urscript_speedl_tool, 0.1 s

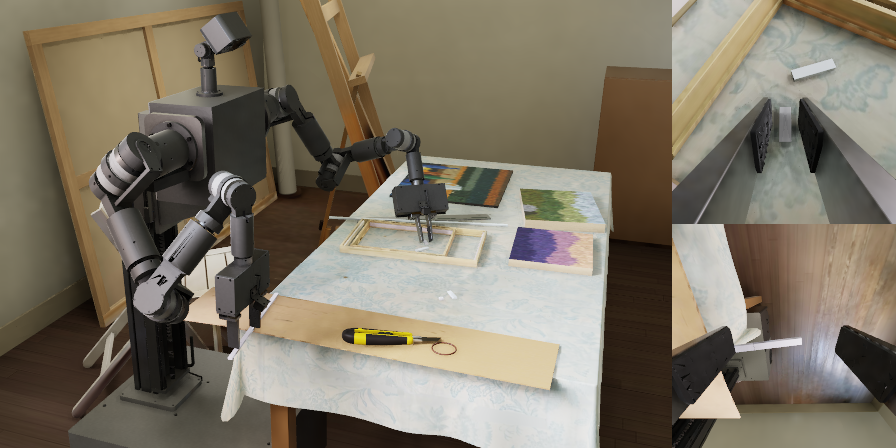R -192 758 1414, -2 100 1, -36 0 -93, 86. L 267 805 2086, 12 82 -56, -98 0 -20, 21. Camera 823, 0 34 94, 100 0 0

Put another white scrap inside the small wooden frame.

speedl(in_tool([0.000, 0.000, 0.000, 0.00, 0.00, 0.00]), a=5) # right
rq_move(0) # right
speedl(in_tool([0.103, 0.006, -0.064, 0.02, 0.03, 0.00]), a=5) # left
rq_move(175) # left
